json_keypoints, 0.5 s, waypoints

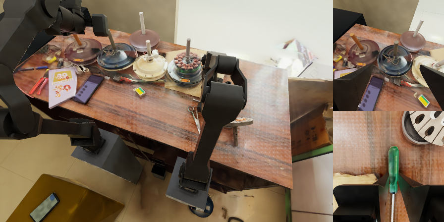R 341 -204 14, -3 -29 -96, -100 9 0, 14. L 331 311 272, 71 24 -67, 31 -95 0, 86. Camera -80 -136 605, 47 17 -87, 33 -94 0
{"right": {"points": [344.3, -169.4, 129.4, 357.8, -205.3, 14.5, 324.1, -202.2, 14.5]}, "left": {"points": [245.5, 282.8, 351.6, 347.1, 261.0, 271.6, 313.9, 361.6, 272.0]}}

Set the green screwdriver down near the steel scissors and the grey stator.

{"right": {"points": [346.7, -162.9, 194.4, 372.0, -199.7, 79.5, 316.0, -195.0, 79.5]}, "left": {"points": [245.3, 283.2, 350.7, 346.9, 261.3, 270.6, 313.9, 362.0, 271.3]}}
